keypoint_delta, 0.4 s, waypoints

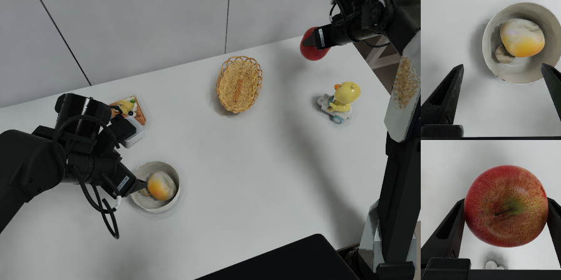R 274 539 561, -22 79 57, 93 1 36, 71. L -159 541 205, 26 92 29, 73 0 -68, 75. Camera 663, 0 89 45, 100 0 0

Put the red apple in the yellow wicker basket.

R407488458501493484409491483 L476479498505496520484496507
